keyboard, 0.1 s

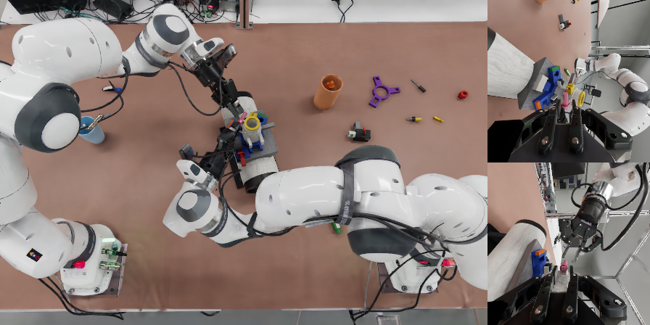R -26 794 411, 48 2 88, 1 -100 2, 27. L -23 780 464, 61 46 -65, 42 -88 -22, 25. Camera 1038, 0 94 35, 100 0 0

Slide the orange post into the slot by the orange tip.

R> a1 r10 s2 k1 q1 l1 x1 L> a14 f4 w4 e1 l1
